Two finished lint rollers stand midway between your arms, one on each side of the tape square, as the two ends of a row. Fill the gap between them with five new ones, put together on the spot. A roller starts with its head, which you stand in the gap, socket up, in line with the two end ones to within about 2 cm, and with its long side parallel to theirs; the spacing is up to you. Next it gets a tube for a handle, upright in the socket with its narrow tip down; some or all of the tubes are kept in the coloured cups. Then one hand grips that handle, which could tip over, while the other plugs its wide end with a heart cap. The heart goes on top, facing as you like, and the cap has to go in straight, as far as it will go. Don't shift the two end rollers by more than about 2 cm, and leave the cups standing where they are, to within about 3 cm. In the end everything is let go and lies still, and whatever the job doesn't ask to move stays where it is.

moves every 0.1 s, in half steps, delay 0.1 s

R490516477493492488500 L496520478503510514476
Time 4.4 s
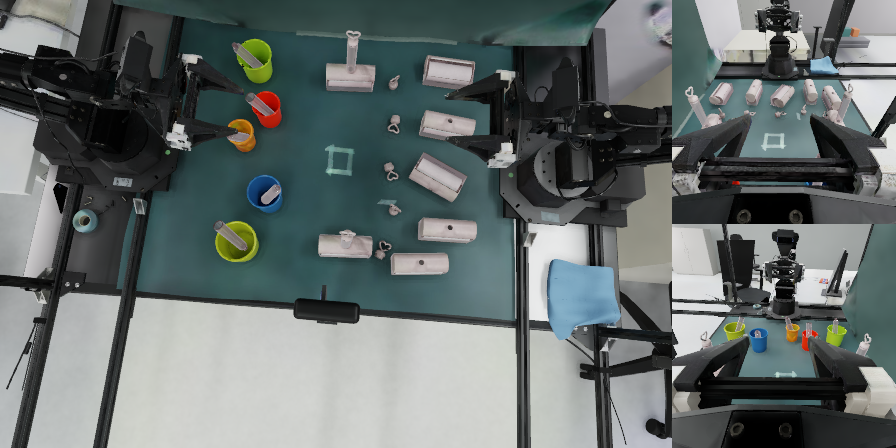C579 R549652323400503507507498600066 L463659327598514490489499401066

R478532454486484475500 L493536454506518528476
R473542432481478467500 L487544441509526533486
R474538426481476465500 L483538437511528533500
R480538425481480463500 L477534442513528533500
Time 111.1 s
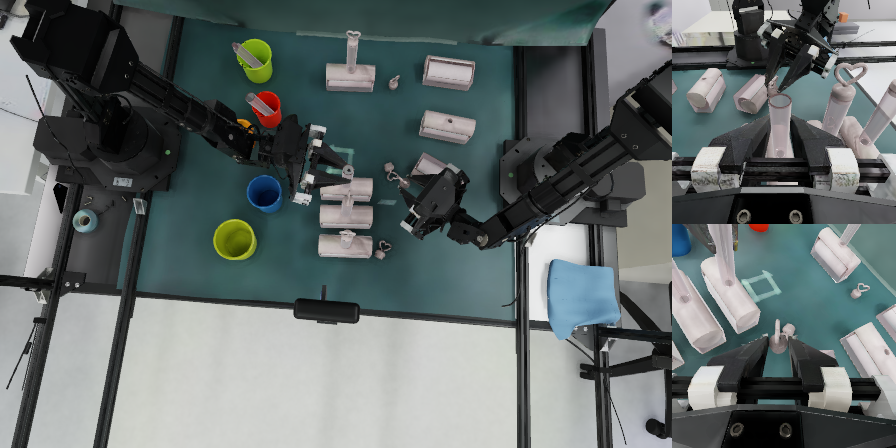C579 R540701312449559563561474574020 L511694310596518481481500402018

R501494510479498461490
R496488502475492466490
R492482497472488470490
R483472489468480476490
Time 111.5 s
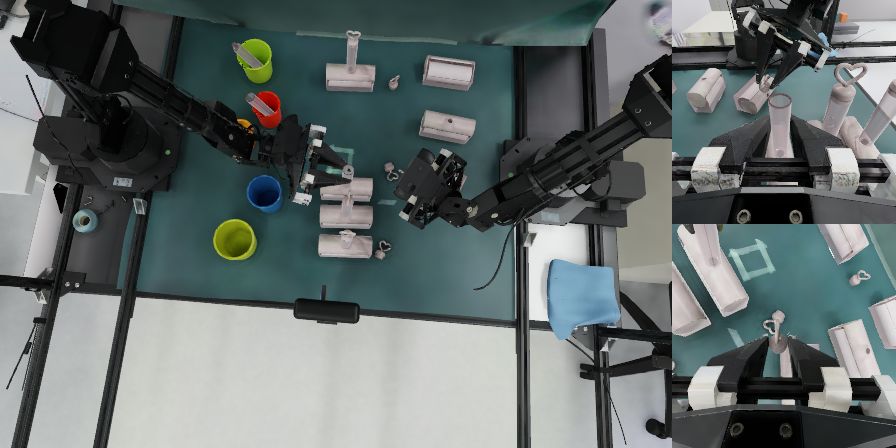C579 R541701314464577553550468580020 L511694310596518481481500402018

R477464486465476483490
R469452482465472493490
R463444483466470499490
R457434483468468506490
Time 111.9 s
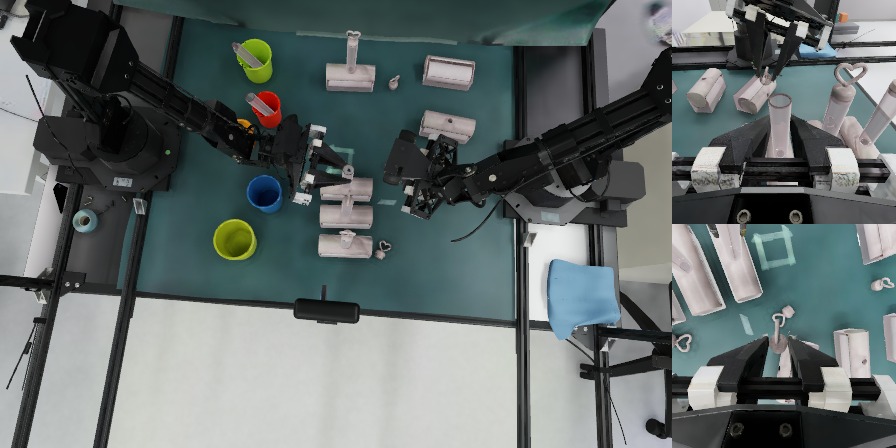C579 R538695313466589530531480593020 L511694310596518481481500402018

R453424486469468514490
R449426490476466522490
R445430492478466530490
R444444496484470533490
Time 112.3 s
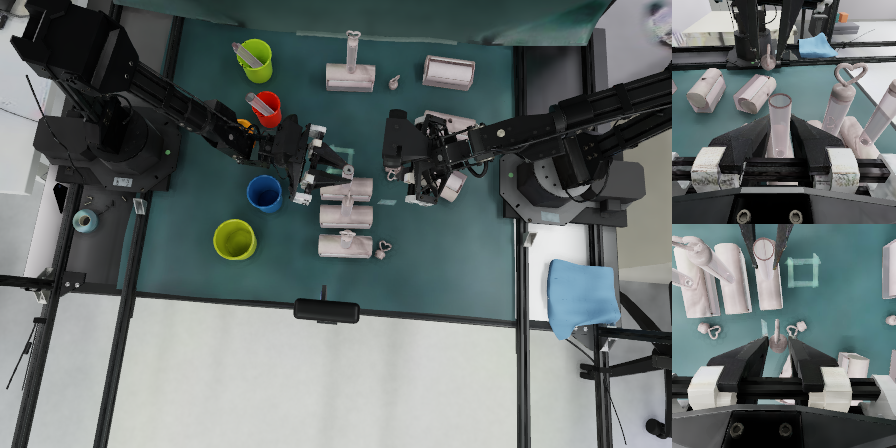C579 R532685312456589509510496599020 L511694310596518481481500402018

R440452503489474537490
R438468503492484529490
R446484500495494518490
R452494498497498510490
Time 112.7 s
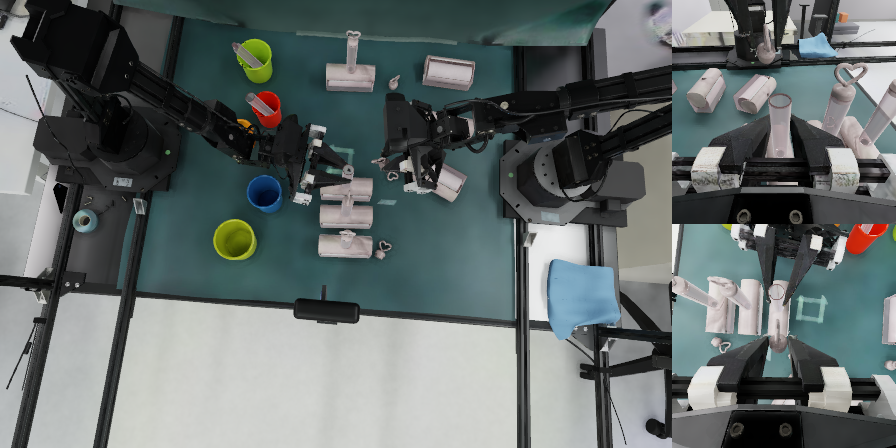C579 R524680313442582499499500600020 L511694310596518481481500402018

R456494495499498508490
R460494497498498506490
R466494497
R468494498
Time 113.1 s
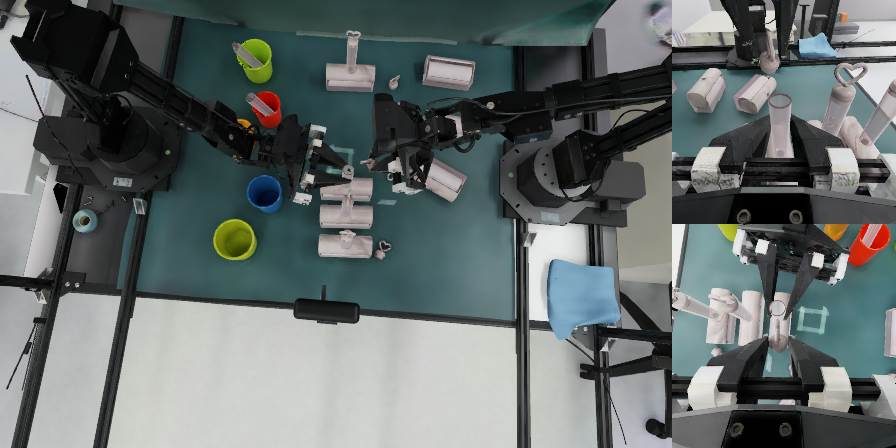C579 R519680312441581498498501600020 L511694310596518481481500402018

R468494496500498506490
R468494498498498506490
R472494498498498506490
R478492500
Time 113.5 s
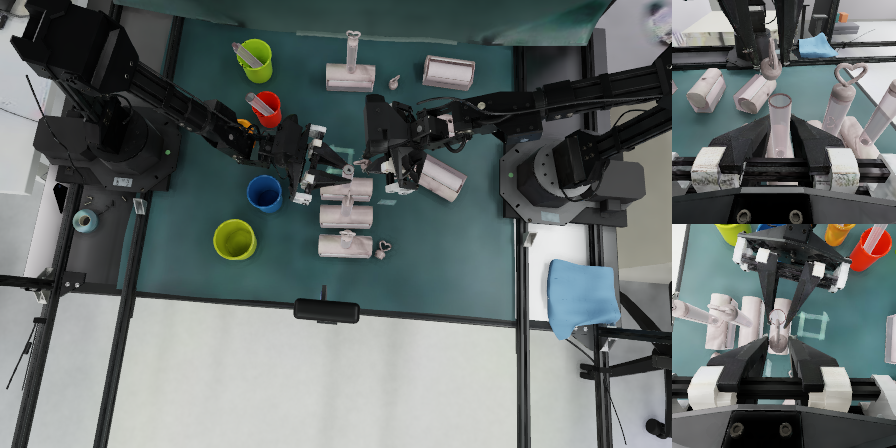C579 R516681312441581497497501600020 L511694310596518481481500402018

R482492497
R484492497
R486492497
R486492497
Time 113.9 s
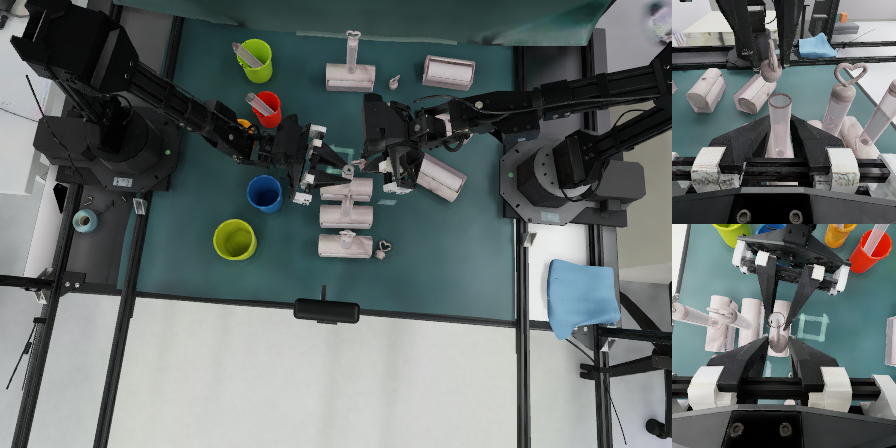C579 R516680312440580497497501600020 L512694310596518481481500402018

R490492497
R492494499
R496498498
hold
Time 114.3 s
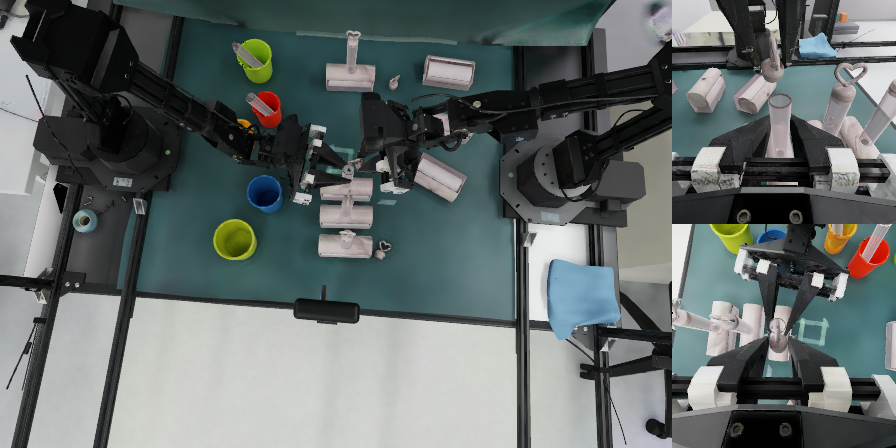C579 R514680312439579497497501600020 L512694310596518481481500402018

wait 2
R490502499
R480504496502498500490
R475508494504496500490
R477506494
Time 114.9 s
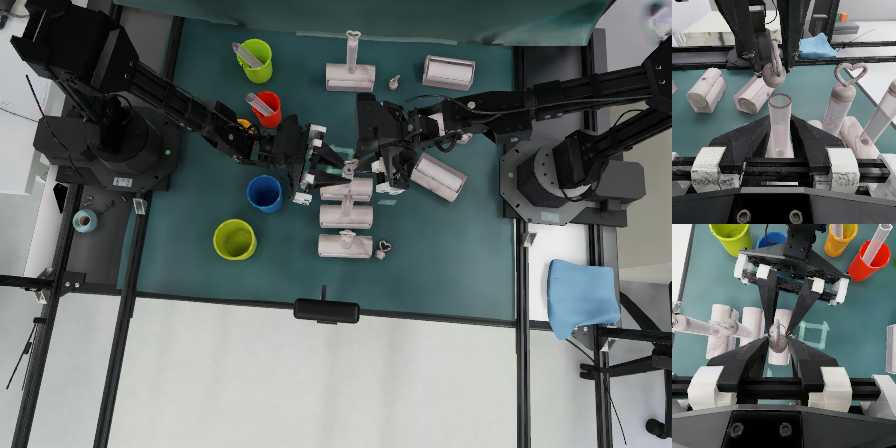C579 R511680312439579497497501600020 L512694310596518481481500402018

R483504493
R491508493
R495510492
R499514492
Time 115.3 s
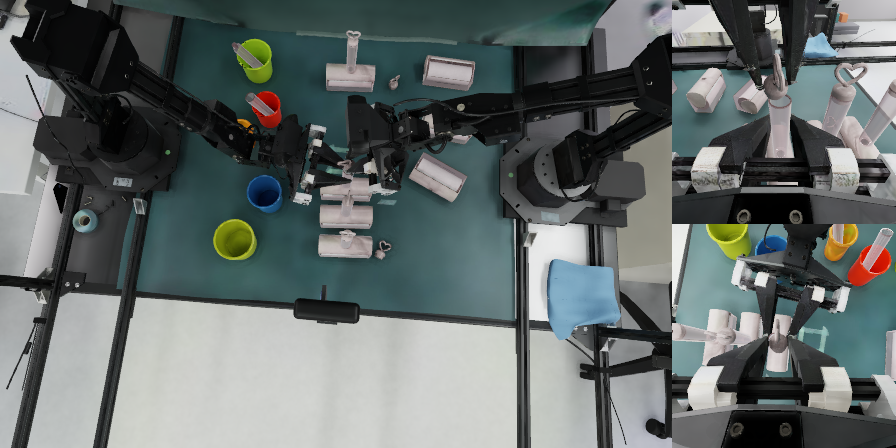C579 R509681312439579498496500600020 L512694310596518481481500402018

R501514492
R501514492
R504514494
R504514494
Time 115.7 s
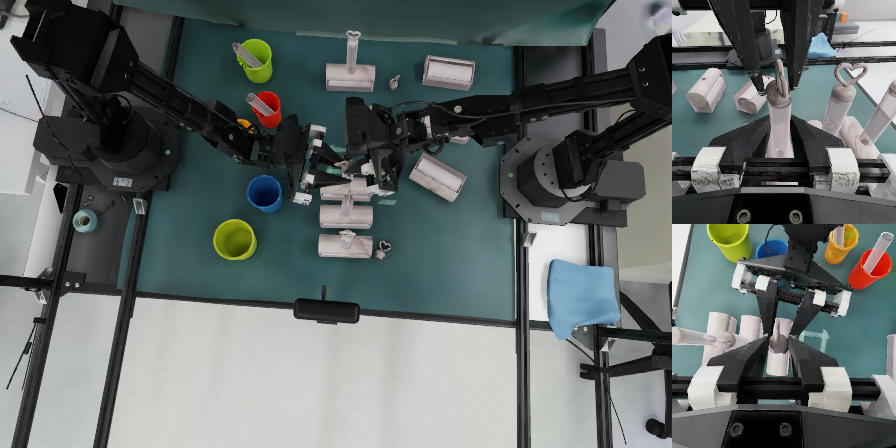C579 R508682312438578497496500600020 L512694310596518481481500402018

R504514496
R504516498
R504510498
R504510498
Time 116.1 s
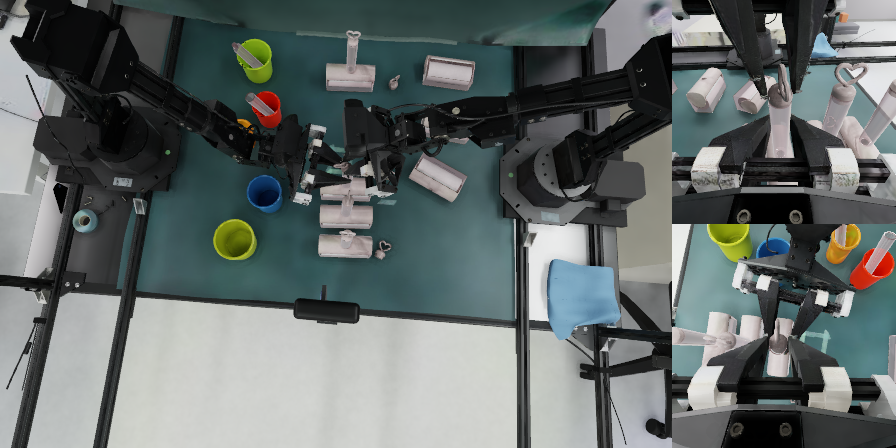C579 R508683311438579497495500600020 L511694310596518481481500402018

R504510498
R502508500
R502508498
R504508498
R504508498
R504508498
R504508498
R504508498
R504508498
R504508498
R502508498
R502506498
R504508498
R502506500
R504508498
R504508498
R504506498
R504508500
R504508500
R502506498
R502506498
R504508498
R504508498
R502506498
R504508498
R502506498
R504508500
R504508498
R504508498501498508490
R504506498499498518490
R504506498498500524490
R506508498498500526490
R506508500498500526490
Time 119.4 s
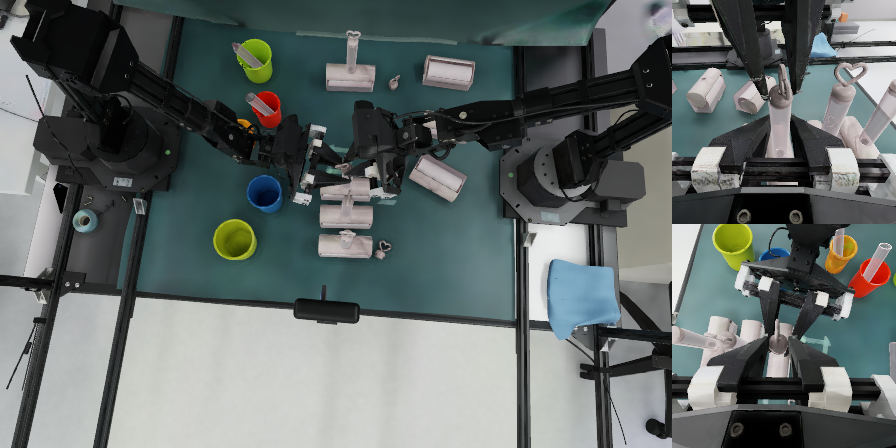C579 R508683311428570497495500600020 L511694310596518481480500402018

R506508498498500526490
R506508500498500528490
R506506500498498532490
R506506500499498536490
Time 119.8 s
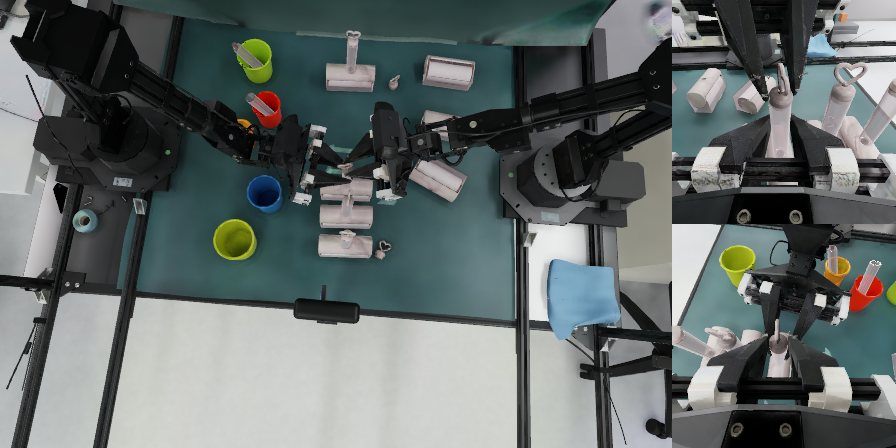C579 R509683311417555495494500600020 L511694310596518481480500402018

R506504500499502536490
R506504500496504522490
R504504498497502510490
R504502498
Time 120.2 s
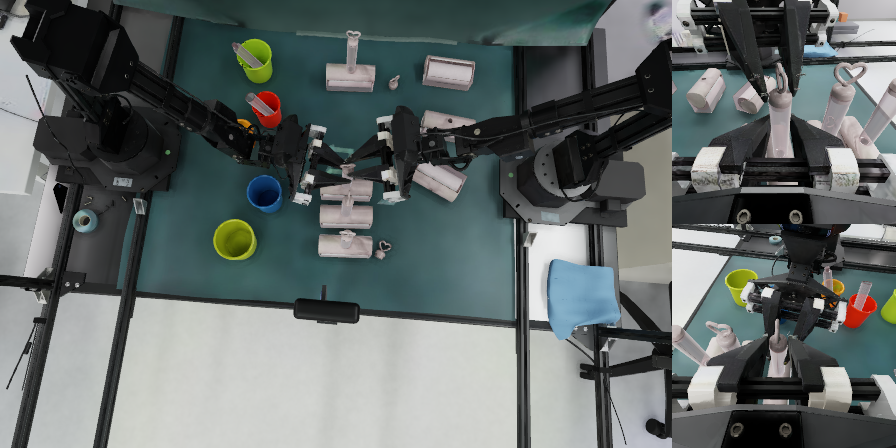C579 R509683311409541495494499600020 L511694310596518481480500402018

R504504498
R504504498
R504504498
R502504498
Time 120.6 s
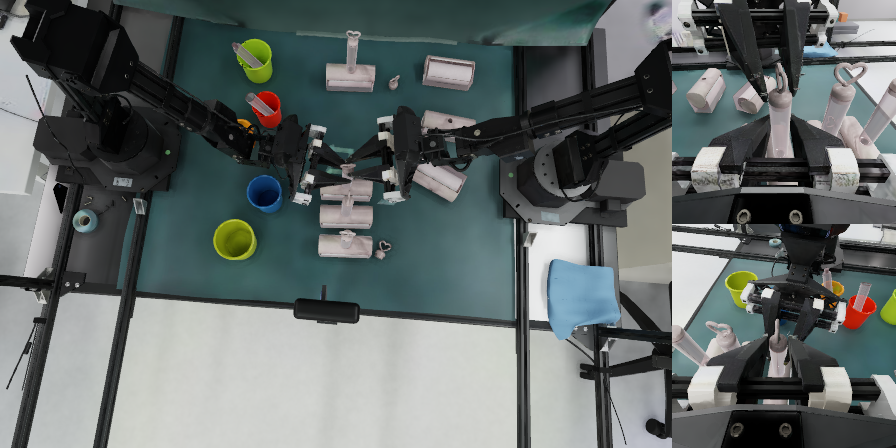C579 R509683311409541495495499600020 L511694310596518481480500402018

R502502498
R504504498
R502504498
R502502498
R502502498
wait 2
R502502498
R502504500
hold
R502500498500500500516
R502502498500500498516
R502502500500500498513
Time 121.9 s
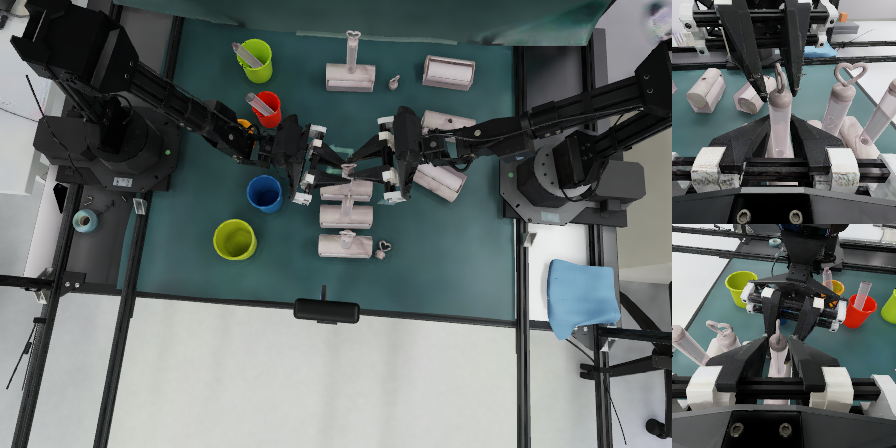C579 R509683310409541494494500600034 L512694310596518481481499402018

R499500508
R499500508
R494494506
R494492504
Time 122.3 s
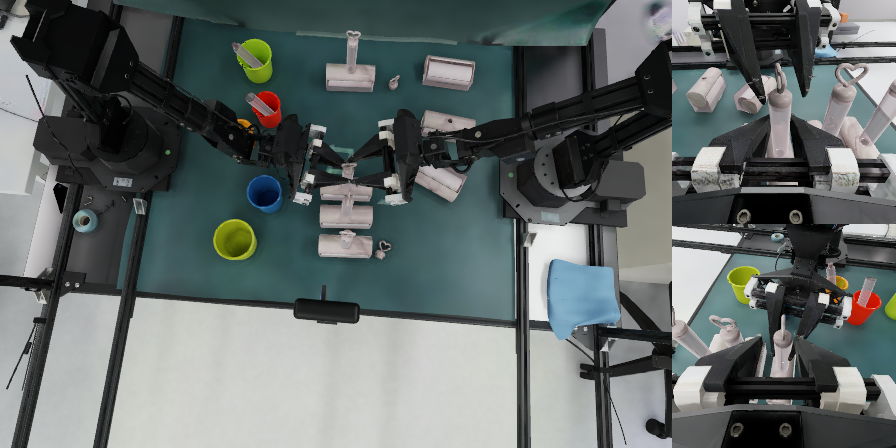C579 R510684310410543494494500600035 L512694310596518481481499402018

R494494504
R496494504
R496492502
R496494500
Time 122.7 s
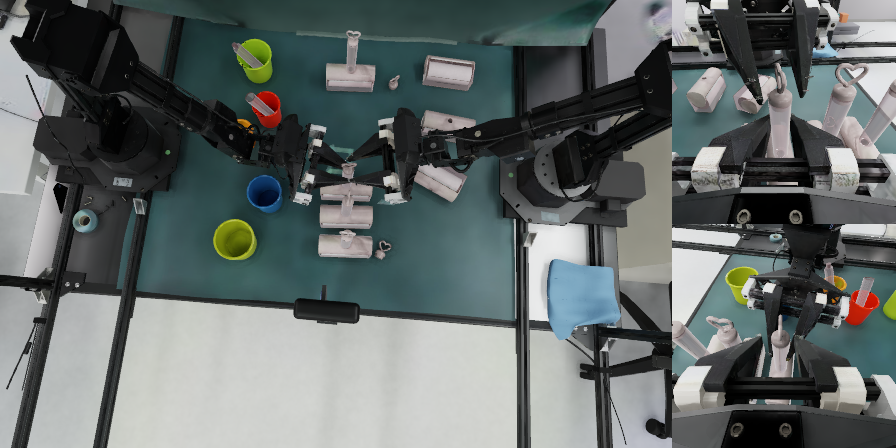C579 R510684311410542495495500600035 L512694310596518481481499402018

R498494500
R498494498
R498494500
R498496498
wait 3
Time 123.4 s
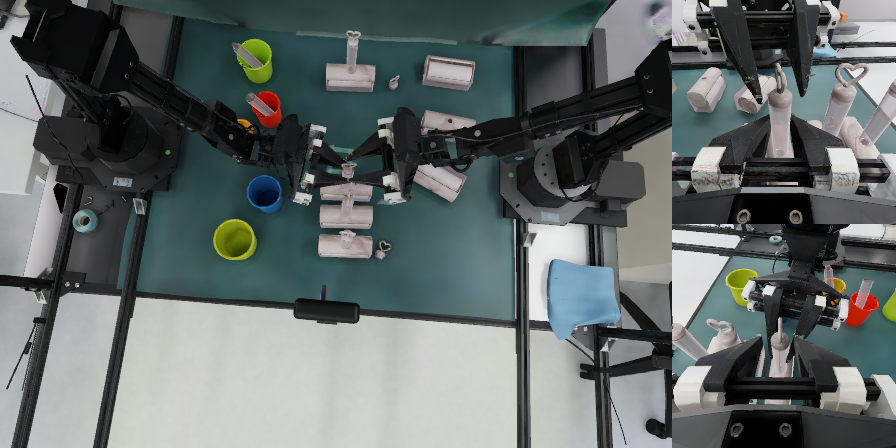C579 R509684311409542495495500600035 L512694310596518481481499402018

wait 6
L500498500500500498524
L500500500500500500524
L500498500500500498519
L500490500
L500490500
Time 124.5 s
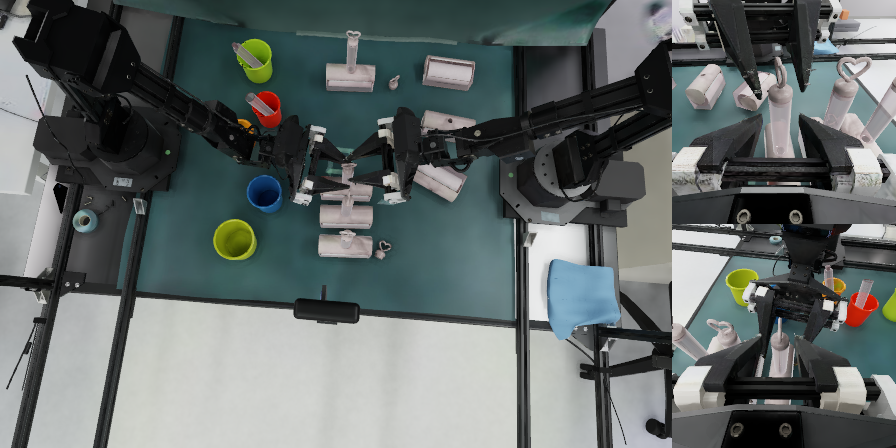C579 R509684311409542495495500600035 L511695310596519481481499402040

L500492500
L502492500
R530498498 L474486506498500500500
R560496495498498498500 L448480508
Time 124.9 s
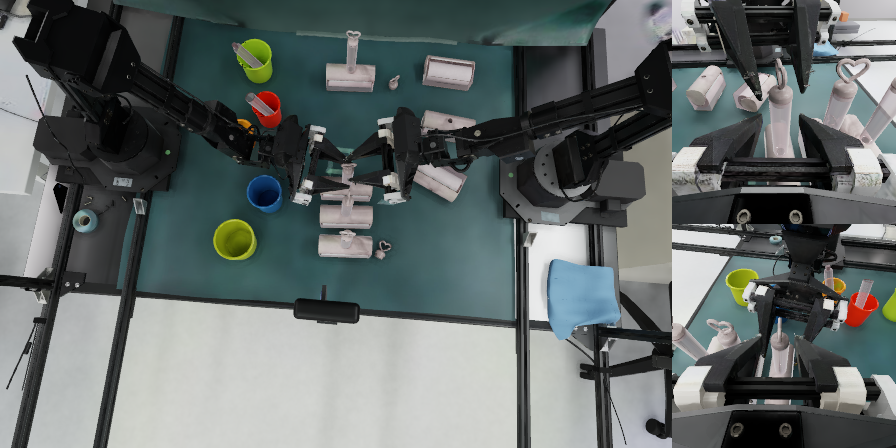C579 R510683311409541495495500600035 L510695310596519481481499402040

R582502496496498494500 L435472511
R578520476491496485500 L450480506491500511500
R571536456484494475500 L470492498485498519500
R555540454484494475500 L484498495487500519500
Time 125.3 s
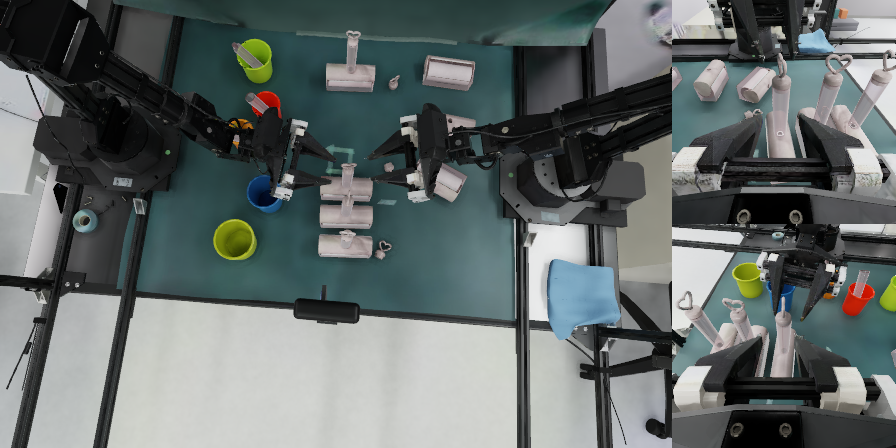C579 R522683308411546492494505600035 L501692312595524481481494402040

R555544456486496471500 L487504493486498521500
R561548455485496467500 L489506491484496525500
R557546460486498469500 L493504488486498523500
R564548465487502467500 L495498488486496523500
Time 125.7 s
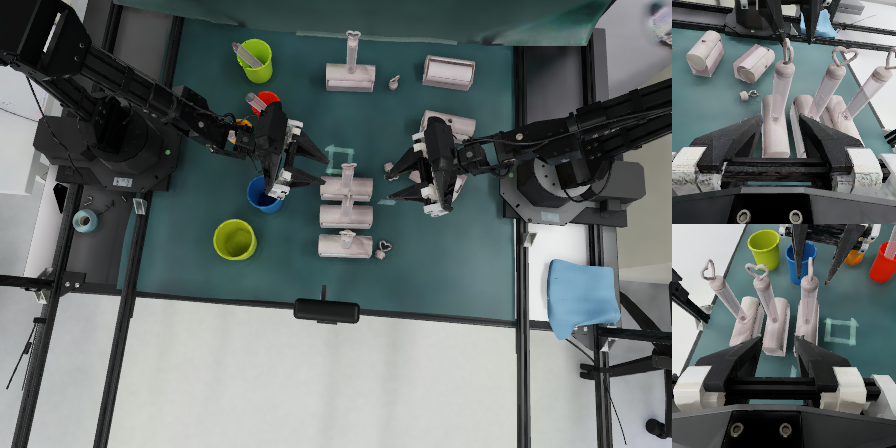C579 R530688301420558485492515599035 L499694312591537481486483402040

R570550469489506465500 L495494488484496523500
R562544475494504468500 L495492488485496519500
R569546481502502468500 L493492488488494521500
R577548490501508464500 L489490491486492525500
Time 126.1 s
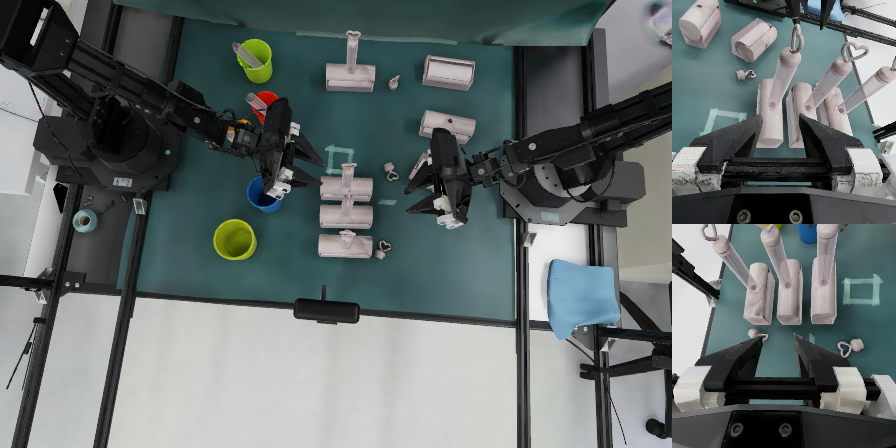C579 R540694297430570484501523597035 L496695311585549481493474404040

R570544493502508470500 L489490491488494521500
R572542503504512470500 L487486493490492521500
R579540512506520467500 L484486495490488525500
R567536513508516473500 L488486495489490519500
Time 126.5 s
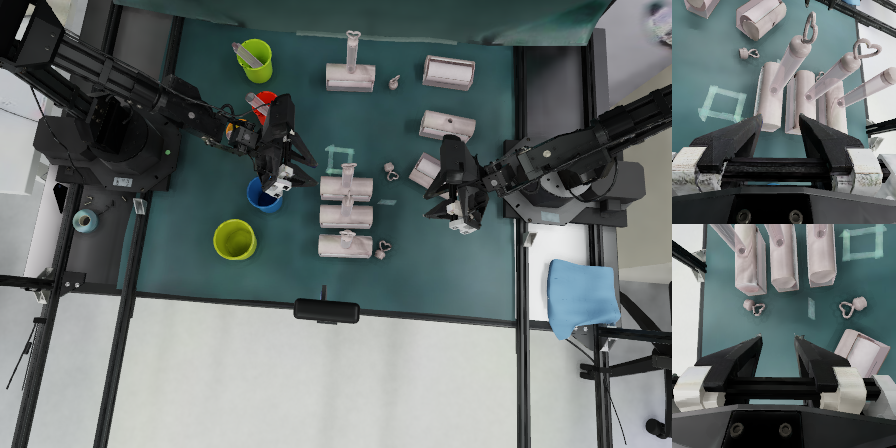C579 R552698297442581490514523596035 L493696312577561483505467406040

R566534523512518475500 L482484495490488521500
R573534533516526475500 L476482500488484525500
R558530528513520481500 L484482497491488519500
R553536536517522485500 L478480502493488519500
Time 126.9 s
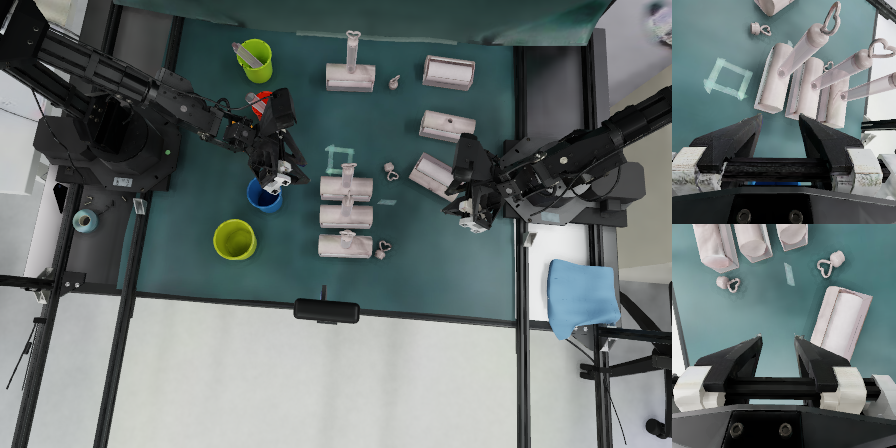C579 R562701300451587501530516594035 L488695313569571485519462410040

R556544550521530488500 L470480504494484525500
R545540541519520489500 L480480502495486516500
R540534545522520494500 L474478504495484518500
R540536557524530500500 L467476509496480522500
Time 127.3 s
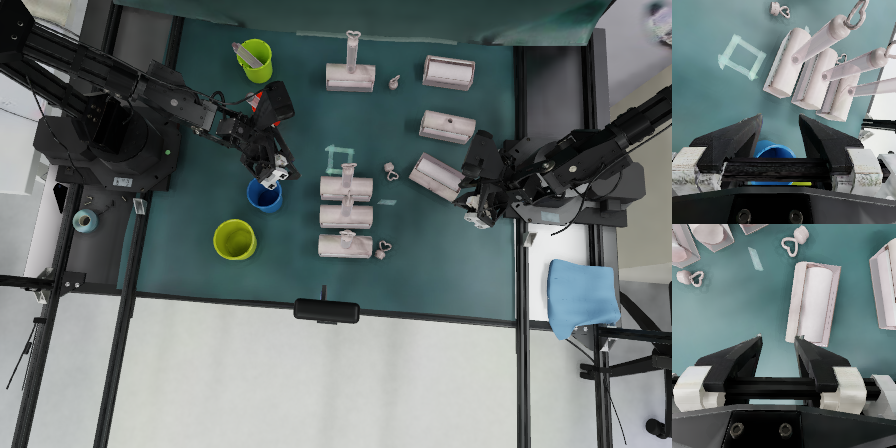C579 R568705306455588515546508589035 L483694314560579489534463414040

R533530544520520500500 L455472515496474526500
R520520527514506497500 L451468516496474528500
R513514515510500495500 L447466520498472528500
R511514513508500495500 L446466522500470526500
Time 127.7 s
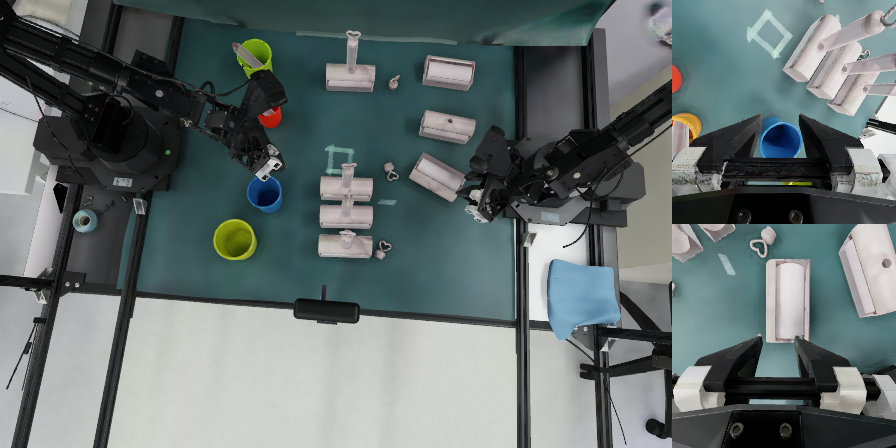C579 R571707310455586524553505585035 L473690318546589497555469423040

R511514511508500495500 L446478524502468526500
R511514511506500496500 L446492524504468524500
R509510507506500496500 L446504526506466524500
R506506506 L446514526506466524500
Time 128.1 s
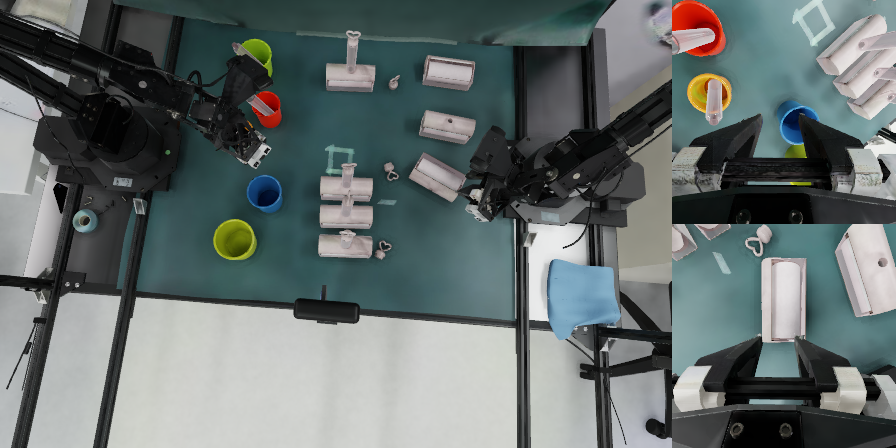C579 R572708312456586526553502585035 L463688323532595506574479437040

R502504502 L463514517505478516500
L465514517507480514500
L463514519509480513500
L461514519509480515500
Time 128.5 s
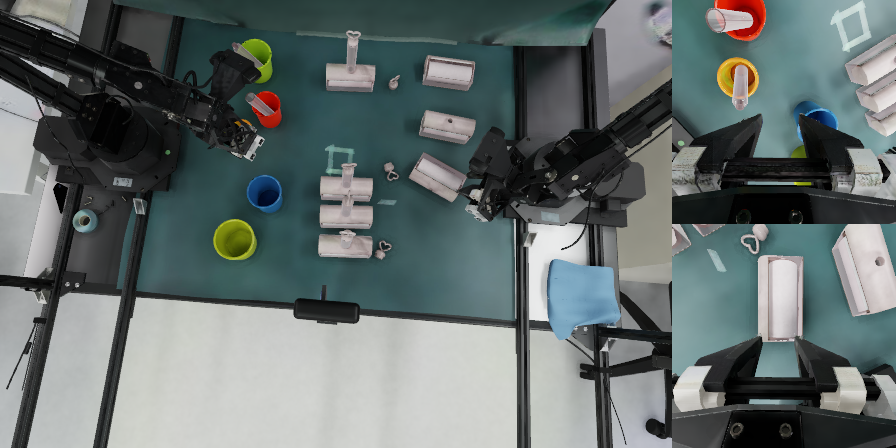C579 R572709312457586527553500585035 L457690326522597513585487449040

L475508514507488512500
L479506512505490510500
L481506511505488508500
L479508512507488508500
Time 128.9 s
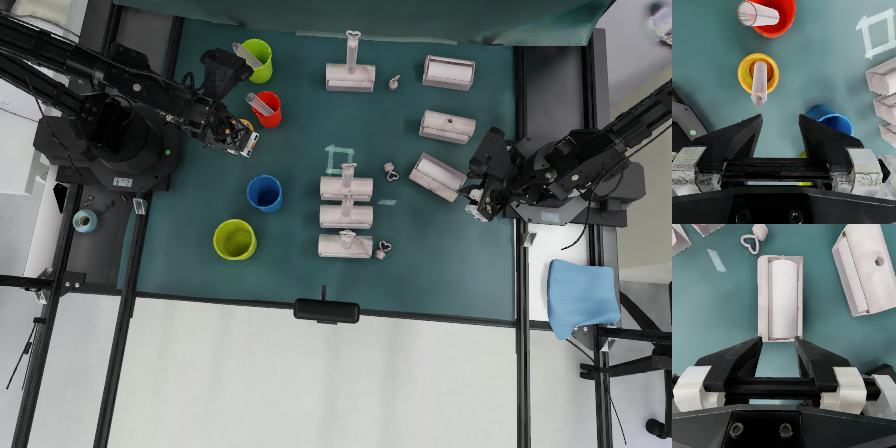C579 R572709312457586527553500585035 L453691328516597516589493455040

L481506511507490508500
L483506511507490508500
L483506509507490508500
L483506509507490508500
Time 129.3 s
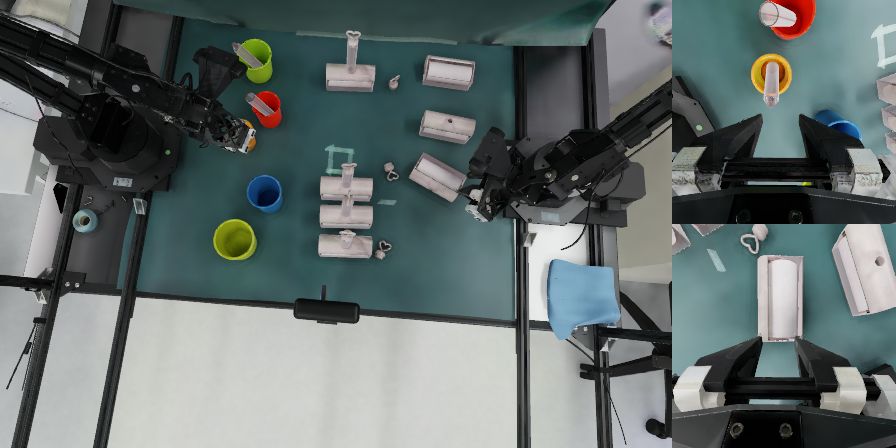C579 R572709312457586527553500585035 L451692330512597520592496461040

L486504507504494506500
L492502503502498504500
L496500502
hold
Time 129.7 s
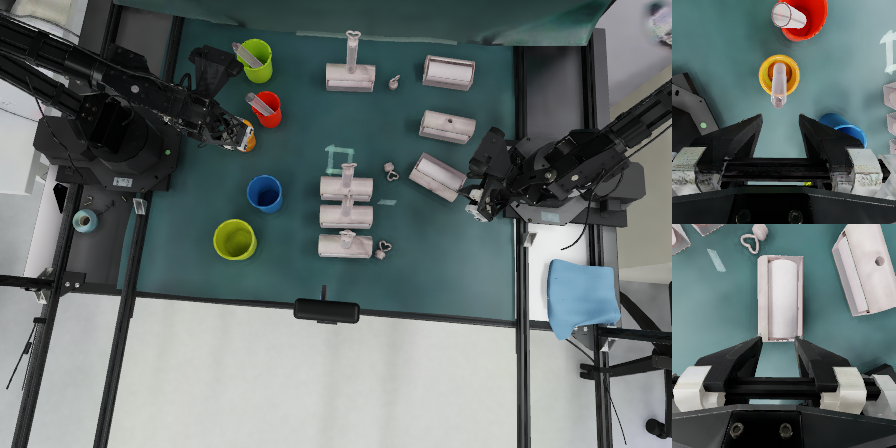C579 R572709312457586527553500585035 L449692331511597521593497464040

L496504502
L496504500
L496502502
hold
hold
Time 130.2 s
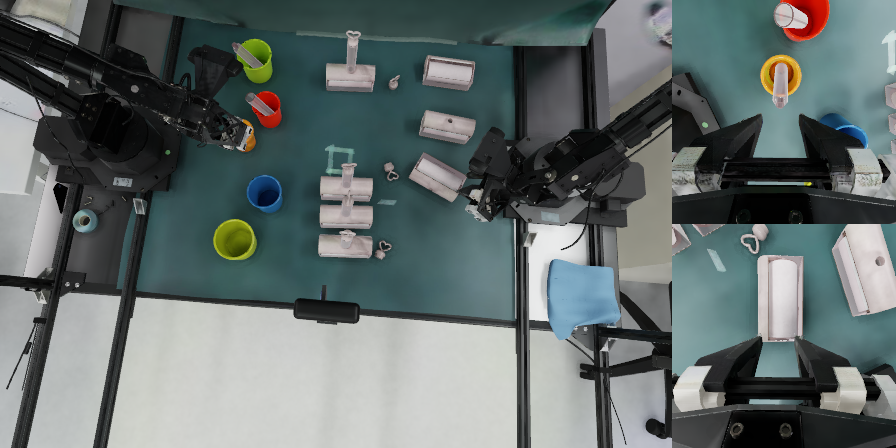C579 R572709312457586527553500585035 L449692331510597521593498464040

hold
hold
hold
hold
R500500500500500500530
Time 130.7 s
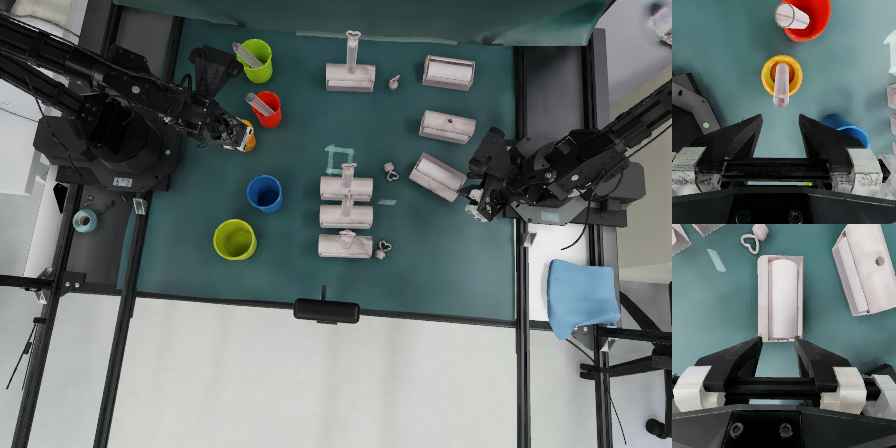C579 R572709312457586527553500585035 L449693331509597521593499464040

R500500500500500500530
R500500502500500500518
hold
hold
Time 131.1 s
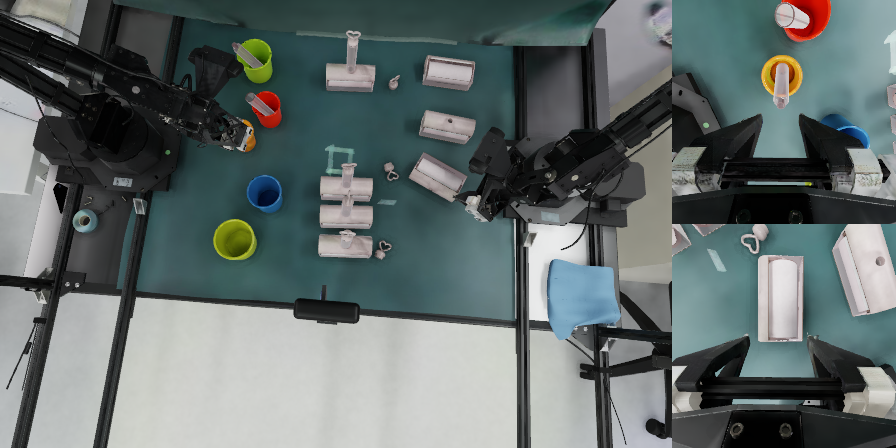C579 R572709312457586527553501585065 L449693331509597521593499464040

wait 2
R497512510 L499520512
R493524519 L498538524
R492530521 L500550528
R491530517 L500550526
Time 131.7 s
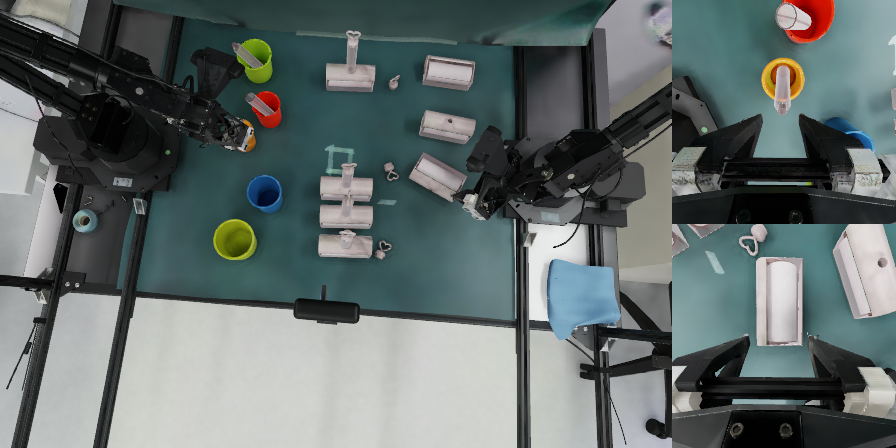C579 R571711314456586526554501584065 L449698333509597521593499464040

R495524512 L499540516
R493524509 L505528510
R492524507 L510518503
R494520506 L508512503
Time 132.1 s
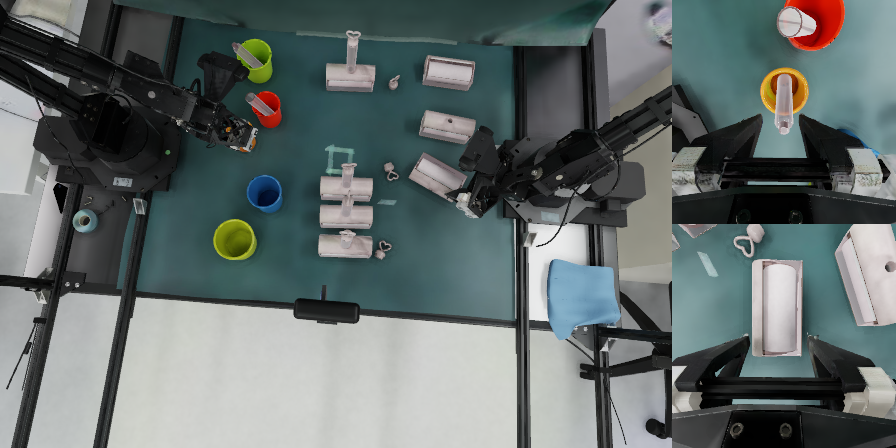C579 R569715315456586526553501585065 L450703335509597521593499463040

R496518506 L504506504
R496516504 L502500504
R496518504 L502500504
R496512504 L502498504
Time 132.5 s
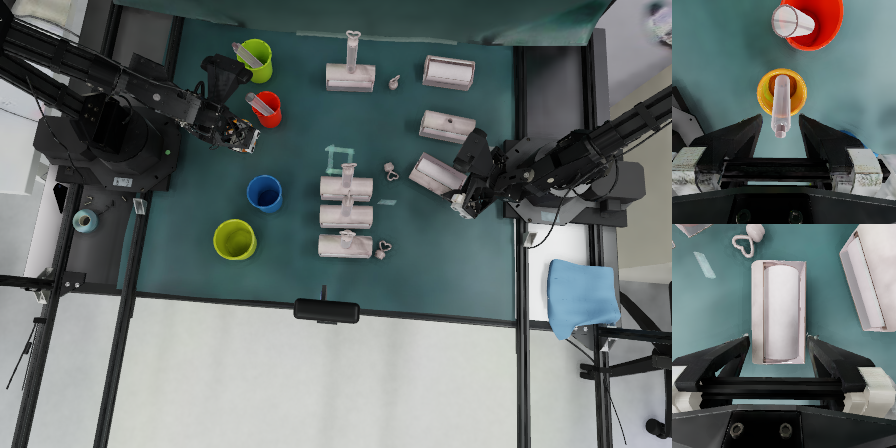C579 R567718315456586526553501585065 L450704335509597521593499463040

R496512502 L502500504
R494514500
R494512500
R496506500
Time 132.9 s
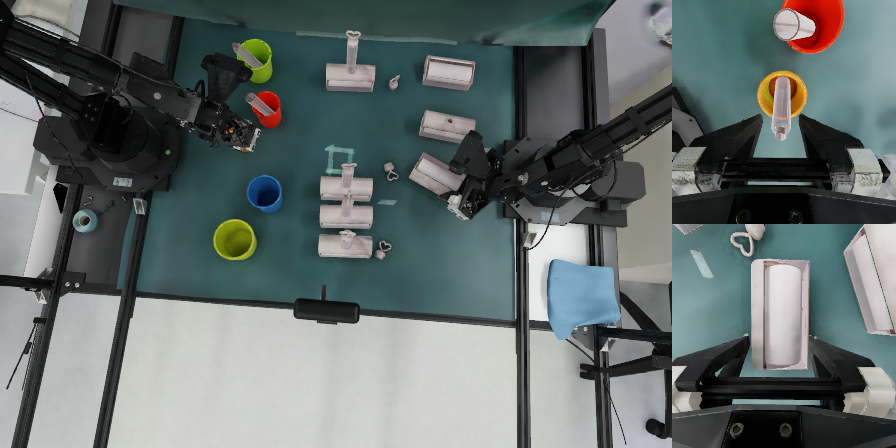C579 R567720315457586527553500585065 L450704335509597521593499464040

hold
hold
hold
hold
hold
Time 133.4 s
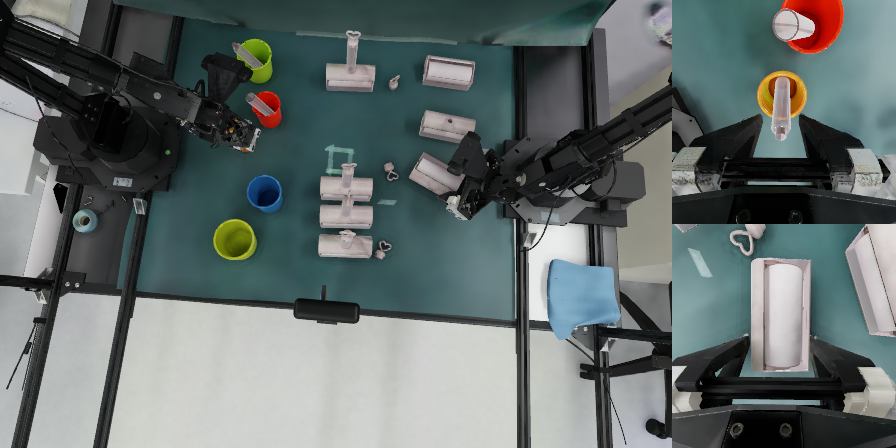C579 R566720315457586527553500585065 L450704335509597521593499464040

R500498500498502502460 L500500500502500500460
R500498500498502500460 L500500500502500500460
R498498500498500500460 L500500500502500500474
R500500500500500500460 L500500498500500500482
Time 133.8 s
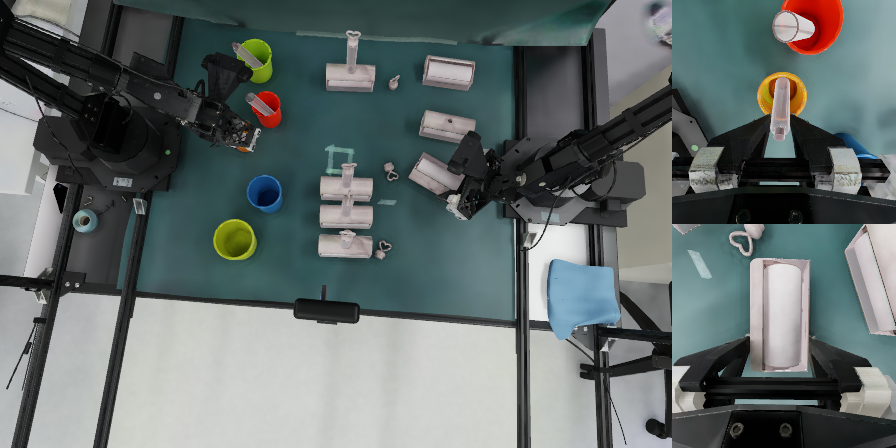C579 R566720315457586526554501584060 L450704336509597522593499464020

R500500500500500500460 L500500498500500500482
L500498498500500500482
R500460500500500498490 L493456485
R500420502502502496490 L486412469
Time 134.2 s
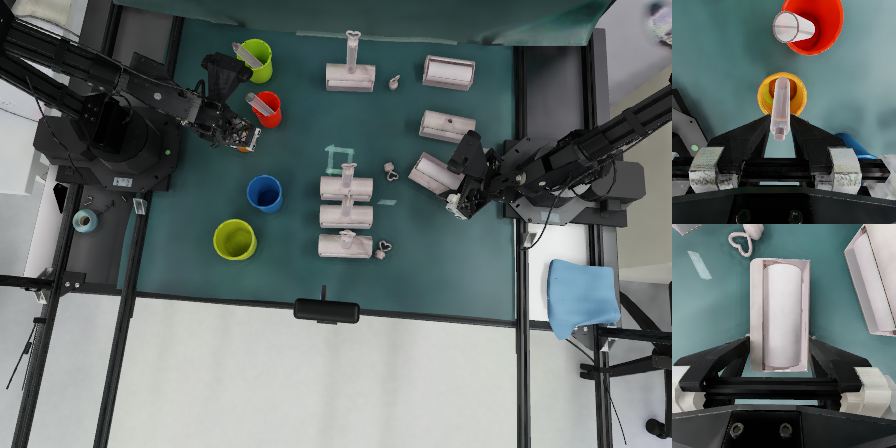C579 R567719315458587526553500585060 L450703335508597523593501464020

R498424506503512488490 L489394467500504496490
R503450510506520479490 L494402474501506492490
R503472508506518479490 L497426484502504494490
R506480506506516473490 L504444494505512486490
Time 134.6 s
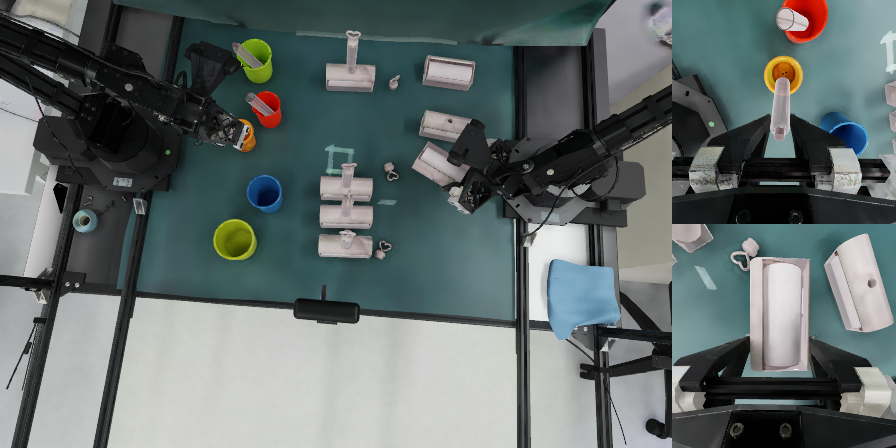C579 R567708317468589533559492580060 L448687330511597523592499462020

R506480504505518465490 L508454501510520475490
R510476497503518460490 L512458503512528469490
R513474491501518458490 L510464503514530469490
R515474485497514456490 L510466503516530469490
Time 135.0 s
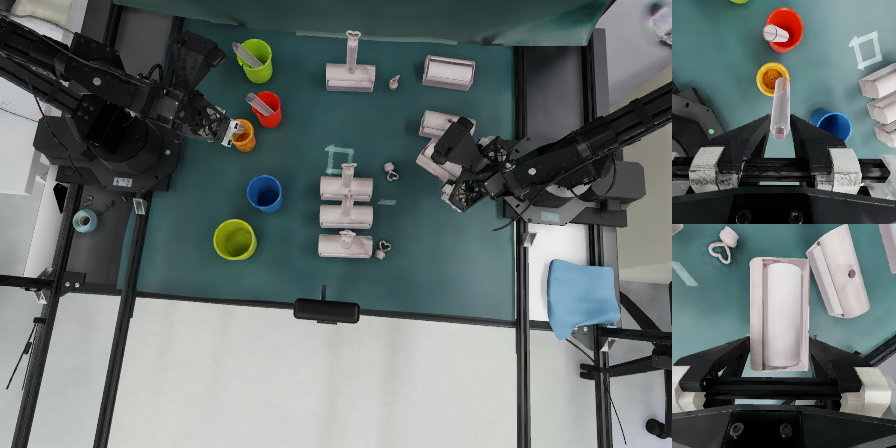C579 R569704317492593537562476574060 L449679331529592526585487450020

R515476483493512456490 L510466503516532467490
R515482489489514459490 L510466499514532467490
R515488493487514459490 L508466499514532469490
R514492497483514459490 L508464497514532469490
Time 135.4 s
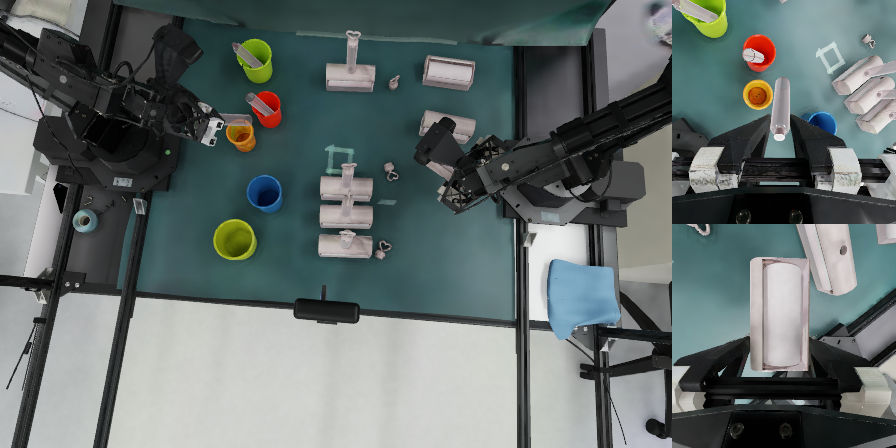C579 R572701315520593531559463572060 L451673330552582525571475434020

R512490497481514461490 L510464495516532469490
R512490493477514464490 L512466495516532467490
R507486491475512464490 L514470493516532469490
R505486490471510466490 L518480499516532471490
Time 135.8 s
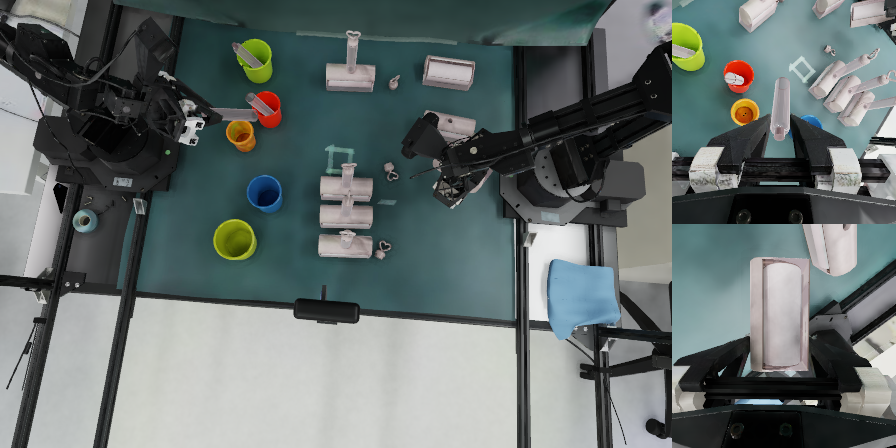C579 R574700314543588517555459573060 L452667330571568519552467421020

R501484490469512468490 L524488500518534471490
R505490488466510471490 L523492506520530470490
R507494489464510471490 L521492508522528470490
R509498491462510475490 L516492505524526472490
